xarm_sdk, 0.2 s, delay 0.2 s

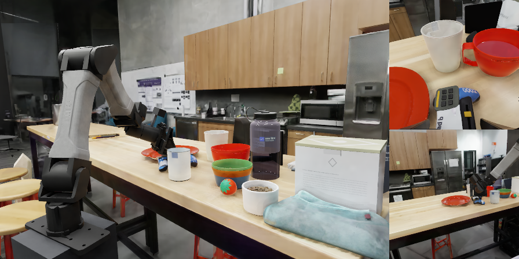R 466 60 51, 74 -55 -38, -62 -79 -5, 74. Camera -265 -484 263, 84 52 -13, 52 -85 -3
arm.set_servo_cartesian([466.0, 59.9, 51.5, -173.3, -67.2, -44.2])
arm.set_gripper_position(850)

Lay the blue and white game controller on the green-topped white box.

arm.set_servo_cartesian([468.8, 59.4, 34.2, -178.4, -66.4, -39.0])
